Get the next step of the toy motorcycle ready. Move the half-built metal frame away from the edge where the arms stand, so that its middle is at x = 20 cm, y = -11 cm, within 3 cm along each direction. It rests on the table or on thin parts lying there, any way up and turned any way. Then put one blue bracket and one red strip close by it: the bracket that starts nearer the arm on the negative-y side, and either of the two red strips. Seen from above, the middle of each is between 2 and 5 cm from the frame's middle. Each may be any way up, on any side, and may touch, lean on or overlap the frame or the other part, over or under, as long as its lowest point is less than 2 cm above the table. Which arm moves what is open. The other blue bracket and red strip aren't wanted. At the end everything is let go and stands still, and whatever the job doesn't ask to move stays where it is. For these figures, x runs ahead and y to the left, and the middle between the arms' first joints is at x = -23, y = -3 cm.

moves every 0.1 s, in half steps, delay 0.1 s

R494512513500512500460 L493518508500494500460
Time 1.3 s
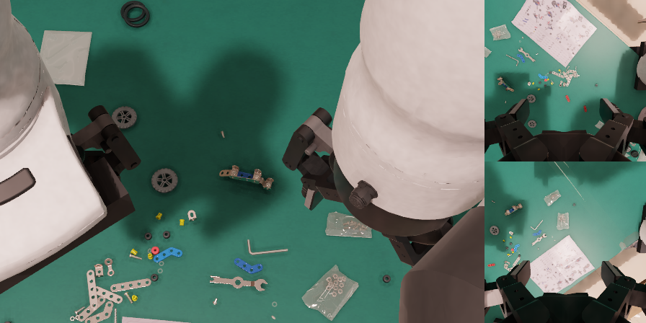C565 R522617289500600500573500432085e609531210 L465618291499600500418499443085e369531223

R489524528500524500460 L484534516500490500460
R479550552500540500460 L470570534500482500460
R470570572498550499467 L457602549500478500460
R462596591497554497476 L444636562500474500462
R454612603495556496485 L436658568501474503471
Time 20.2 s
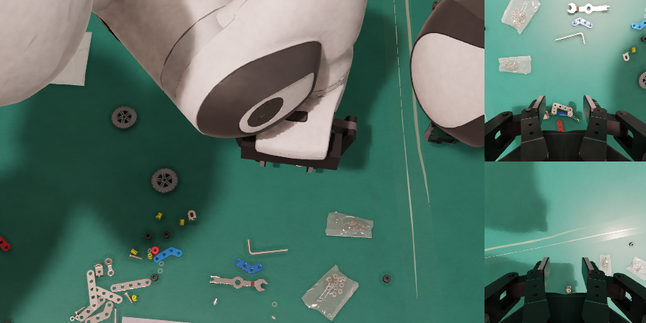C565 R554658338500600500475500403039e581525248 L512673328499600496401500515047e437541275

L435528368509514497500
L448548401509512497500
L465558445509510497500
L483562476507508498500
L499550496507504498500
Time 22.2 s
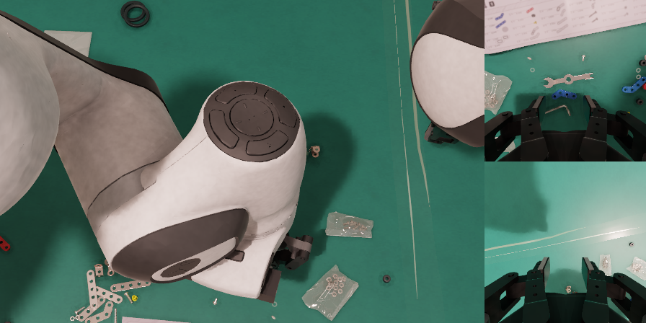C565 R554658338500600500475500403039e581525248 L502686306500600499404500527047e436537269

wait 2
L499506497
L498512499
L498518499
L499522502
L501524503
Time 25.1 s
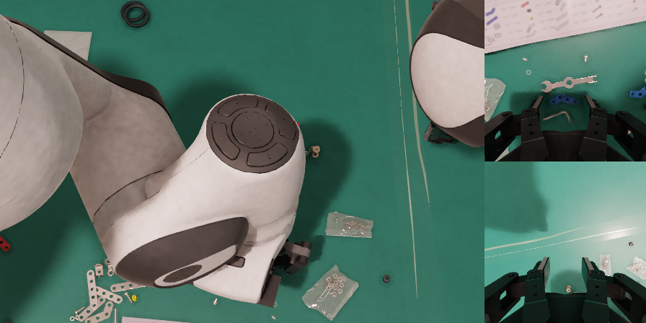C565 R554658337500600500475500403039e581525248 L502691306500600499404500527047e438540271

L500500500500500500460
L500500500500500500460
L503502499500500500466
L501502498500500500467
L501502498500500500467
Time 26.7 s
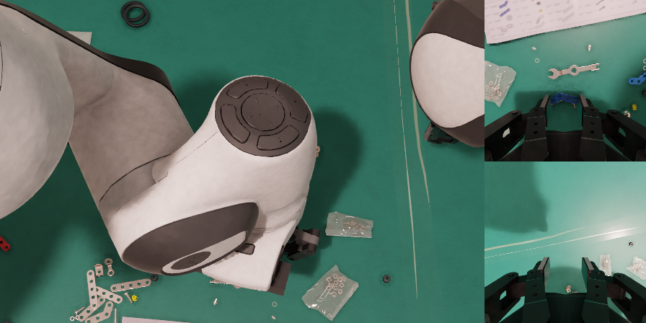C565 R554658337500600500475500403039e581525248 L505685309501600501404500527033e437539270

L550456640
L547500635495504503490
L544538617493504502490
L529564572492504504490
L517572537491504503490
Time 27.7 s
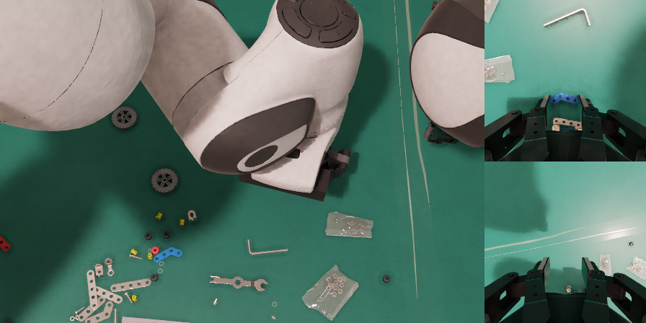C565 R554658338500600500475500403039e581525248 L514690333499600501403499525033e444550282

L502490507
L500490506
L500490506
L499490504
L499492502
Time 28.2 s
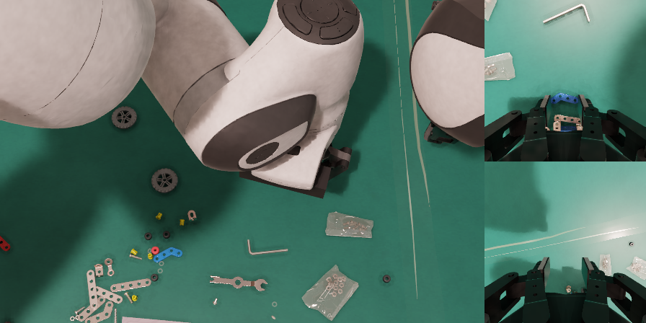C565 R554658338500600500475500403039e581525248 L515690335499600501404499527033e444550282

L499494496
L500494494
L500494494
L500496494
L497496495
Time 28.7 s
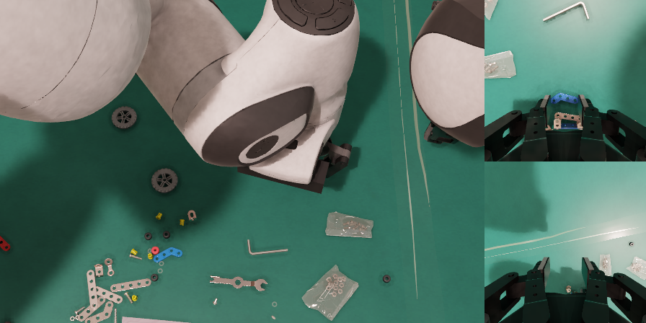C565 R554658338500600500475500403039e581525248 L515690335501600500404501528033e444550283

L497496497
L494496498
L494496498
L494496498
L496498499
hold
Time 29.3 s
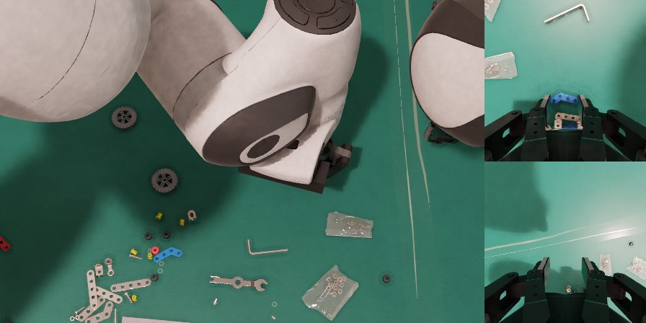C565 R554658338500600500475500403039e581525248 L515689335501600500404501528033e444550283

hold
hold
hold
L498500499502498501520
L498502499502498501520
L498502499502498501520
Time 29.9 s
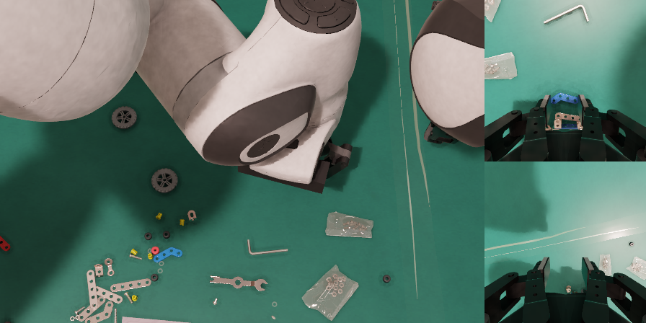C565 R554658338500600500475500403039e581525248 L515689334500600499404500528036e444550283

L498500499502498501514
L499500502502498501506
L499498502
L499480502
L499464502
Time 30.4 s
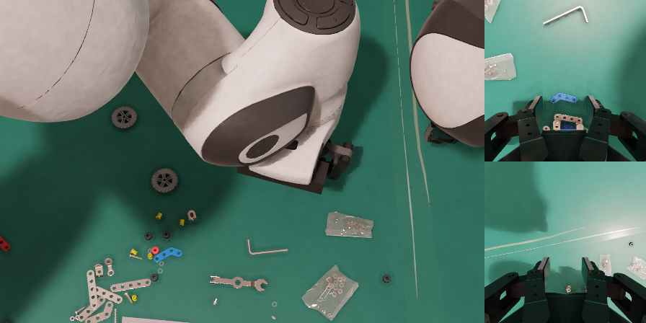C565 R554658337500600500475500403039e581525248 L514689334500600499404500527053e443550282

L500440500
L499422497
L488400492
L477386486
L456394473
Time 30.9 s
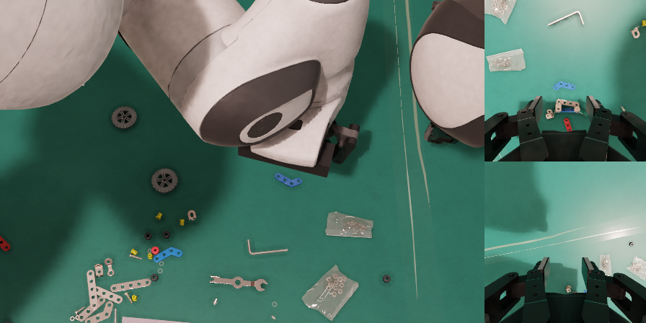C565 R554658337500600500475500403039e581525248 L515678335500600501404500527053e439544279

L438408465
L436438465
L440464470
L461484479
L477496486496504501500
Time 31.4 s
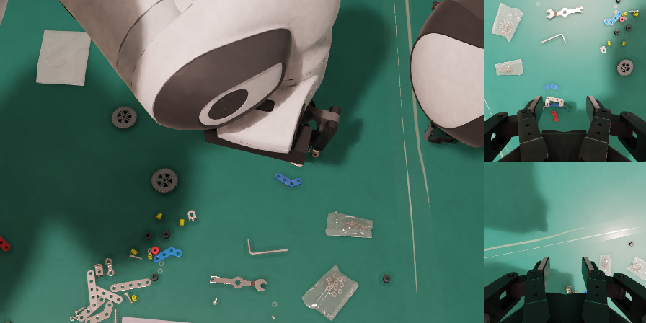C565 R554658337500600500475500403039e581525248 L506663331500600502403499525053e430535270

L492500493496506499500
L499502497496506499500
L500500500496506499500
L502500501496506499500
hold
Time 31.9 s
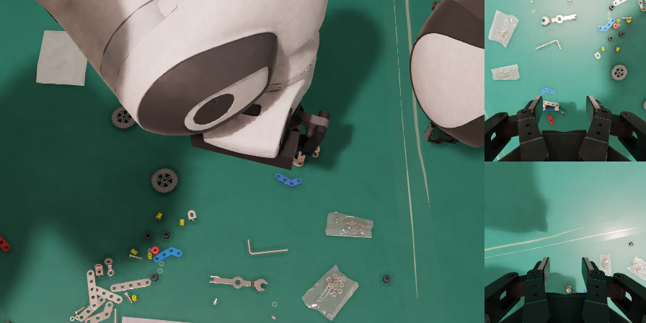C565 R554658337500600500475500403039e581525248 L504663330499600501403499526053e428534269

hold
hold
hold
L504500501
L503498503
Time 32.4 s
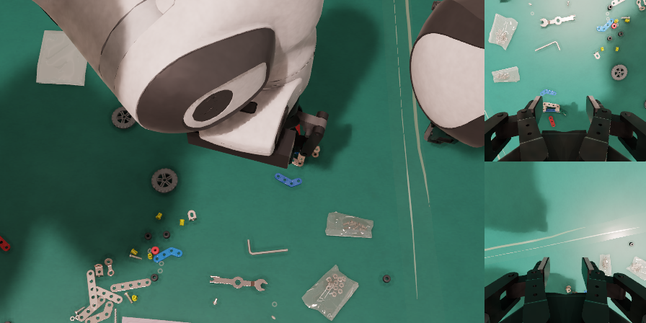C565 R554658337500600500475500403039e581525248 L504663330500600499404500528053e428534269

L503498503
L503500503
hold
hold
hold
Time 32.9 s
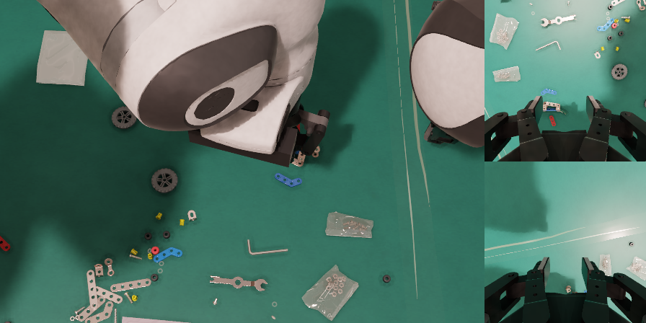C565 R554658337500600500475500403039e581525248 L504663330500600499404500528053e428534269

hold
hold
hold
hold
hold
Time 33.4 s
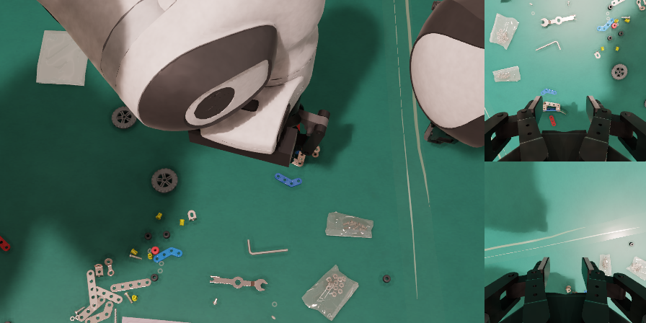C565 R554658337500600500475500403039e581525248 L504663330500600499404500528053e428534269

hold
hold
hold
hold
hold
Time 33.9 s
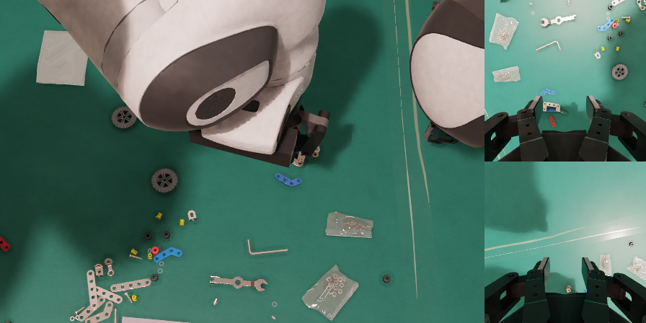C565 R554658337500600500475500403039e581525248 L504663330500600499404500528053e428534270

done
